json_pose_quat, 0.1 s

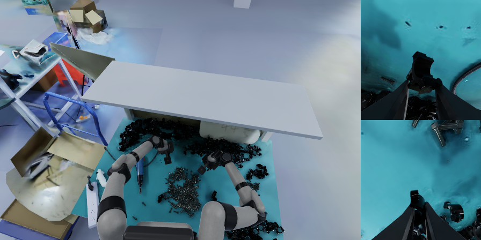R 464 -235 59, 0 0 -100, 69 73 0, 13. L 570 51 69, 27 -5 -96, -21 97 -11, 32. Camera -65 -52 1155, 65 2 -76, 4 -100 1
{"right": {"position": [0.464, -0.235, 0.059], "rotation": [0.000, 0.369, 0.930, 0.001], "gripper": 0.013}, "left": {"position": [0.570, 0.051, 0.069], "rotation": [0.132, -0.113, 0.984, -0.041], "gripper": 0.032}}

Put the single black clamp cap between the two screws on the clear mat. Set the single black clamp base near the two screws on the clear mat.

{"right": {"position": [0.460, -0.228, 0.065], "rotation": [-0.001, 0.367, 0.930, 0.005], "gripper": 0.000}, "left": {"position": [0.540, 0.072, 0.078], "rotation": [0.130, -0.112, 0.985, -0.033], "gripper": 0.000}}
